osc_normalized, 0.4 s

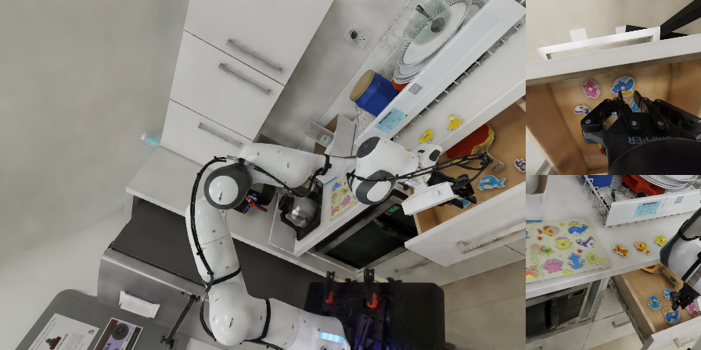R 441 -325 -93, 0 0 -100, -11 99 0, 32. Camera -26 -774 567, 49 86 -16, 31 -34 -89

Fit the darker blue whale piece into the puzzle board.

[0.001, -0.003, -0.052, 0.003, 0.005, 0.023, 0.26]
